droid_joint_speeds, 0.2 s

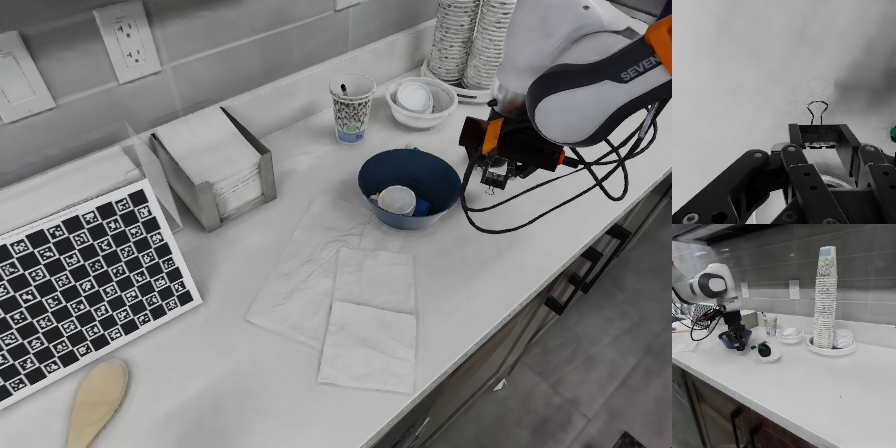R joints 16 13 -14 -129 -9 144 76, 551 1 51, 4 -13 -99, 90 43 -2, 32. Camera 258 602 592, 52 -42 -74, -62 -78 1

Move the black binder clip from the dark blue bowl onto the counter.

[0.00, 0.15, 0.01, 0.02, -0.01, 0.11, 0.02, 1.00]
